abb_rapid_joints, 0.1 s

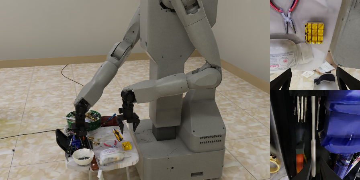R joints -30 -3 63 35 40 -25 47, 520 -13 16, 7 -6 -100, 99 13 6, 12. L joints -25 11 -15 -101 -80 26 73, 259 159 126, 0 0 -100, -99 -16 0, 69. Torso joints -485. Base. Camera 554 1694 937, -20 -92 -34, -98 21 0
T_ROB_R: MoveAbsJ [-29.8,-3.1,62.6,34.7,40.3,-24.6,46.8], vmax, fine, tool0;
T_ROB_R: g_MoveTo 12.1;
T_ROB_L: MoveAbsJ [-25.0,10.6,-14.9,-101.4,-79.9,25.5,72.8], vmax, fine, tool0;
T_ROB_L: g_MoveTo 68.9;
Set_torso [-485.0];
Set_base [0.0,0.0,0.0];

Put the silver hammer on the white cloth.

T_ROB_R: MoveAbsJ [-29.8,-3.1,62.6,34.7,40.2,-24.6,46.9], vmax, fine, tool0;
T_ROB_R: g_MoveTo 0.0;
T_ROB_L: g_MoveTo 70.1;
Set_base [-0.1,-0.2,0.0];
